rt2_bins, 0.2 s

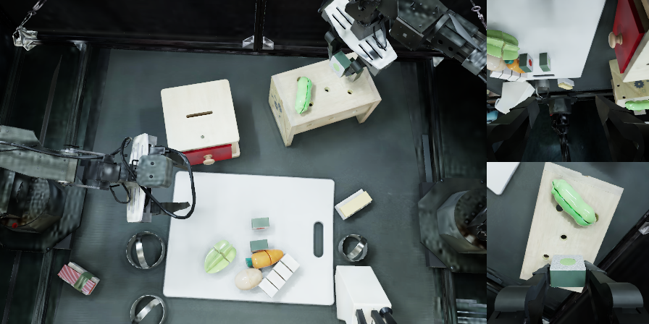R 277 -164 206, 3 1 -100, 79 62 3, 36. L 25 128 165, 6 -75 -66, 100 2 7, 61. Camera -150 17 903, 29 0 -96, 5 -100 1

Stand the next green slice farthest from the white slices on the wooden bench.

0 129 129 111 128 128 127 157 128 128 128 128 128 128 0
